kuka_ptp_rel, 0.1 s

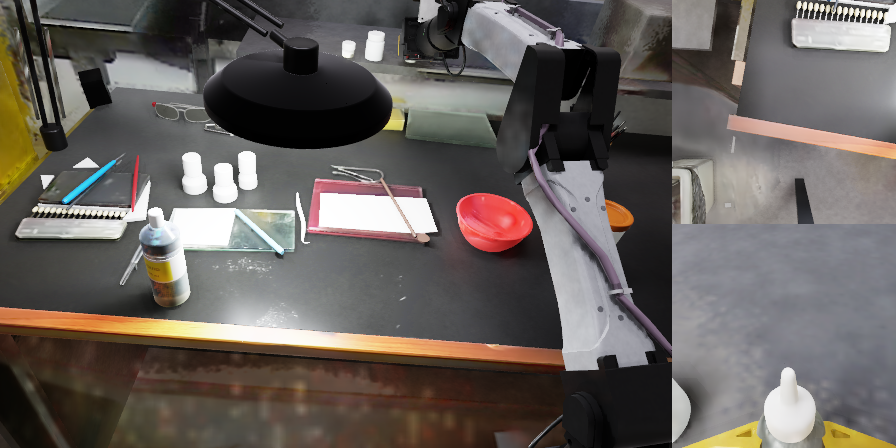R joints 0 148 147 -28 -1 0, 701 -303 200, 88 2 -47, 2 -100 -1, 15. L joints 13 78 97 -84 6 13, 276 358 303, 45 0 -89, -1 -100 -1, 94. Camera -145 3 484, 75 -17 -63, -16 -98 8

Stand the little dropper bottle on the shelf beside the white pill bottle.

R: PTP_REL {A1 -0.05, A2 0.40, A3 0.07, A4 -0.35, A5 0.27, A6 0.03}
R: GRIP(9.2)
